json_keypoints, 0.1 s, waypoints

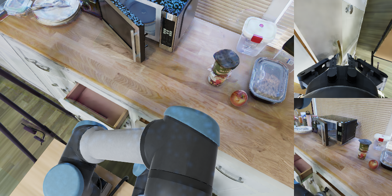R 323 -181 -142, 45 41 -79, -87 0 -50, 30. Camera 81 -239 879, 39 23 -89, 51 -86 0
{"arm": {"points": [268.9, -229.7, -46.3, 345.1, -180.9, -129.1, 301.6, -181.1, -154.0]}}

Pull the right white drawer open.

{"arm": {"points": [251.7, -229.2, -46.9, 328.0, -180.2, -129.3, 285.0, -179.9, -154.0]}}
